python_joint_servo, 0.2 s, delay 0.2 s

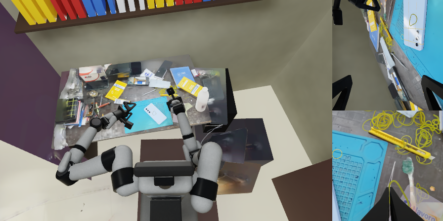R joints -1 -3 -18 -108 -20 71 -20, 550 -39 58, 57 24 -79, 41 -91 2, 1. L joints 7 76 -3 -120 -42 -32 -6, 454 206 153, 59 -67 -45, -23 39 -89, 89. Camera -117 -20 1213, 47 2 -88, -1 -100 -2
right.servo_j([-0.012, -0.053, -0.317, -1.882, -0.352, 1.238, -0.355])
right.gripper.move(0.001)
left.servo_j([0.125, 1.319, -0.045, -2.088, -0.726, -0.552, -0.104])
left.gripper.move(0.089)

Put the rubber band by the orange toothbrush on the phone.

right.servo_j([0.043, 0.003, -0.433, -1.984, -0.341, 1.267, -0.363])
right.gripper.move(0.000)
left.gripper.move(0.090)
